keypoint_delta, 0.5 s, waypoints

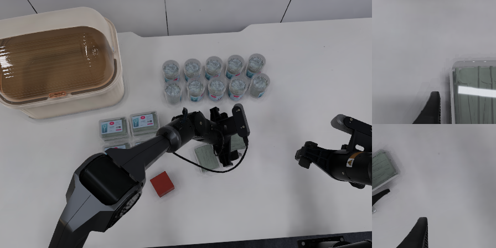R 306 656 146, -9 96 28, 93 18 -32, 97. L 136 808 246, 58 81 10, 19 -2 -98, 83. Camera 845, 0 94 34, 100 0 0

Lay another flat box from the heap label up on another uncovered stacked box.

R500500500504501498496499501 L507516502501501499501498508
